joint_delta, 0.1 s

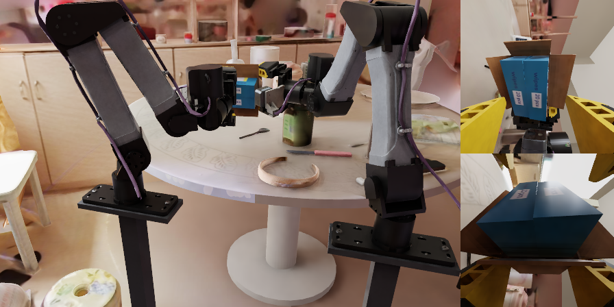R joints 28 109 49 61 -47 -98, 354 67 197, 26 97 1, -14 3 99, 72. L joints -59 72 10 64 -64 -87, 259 121 199, 100 9 2, -2 -1 100, 82. Camera -597 -137 430, 88 26 -41, 28 -96 0

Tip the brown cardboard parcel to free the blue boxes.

R504466499456525567461 L506510515508526502511
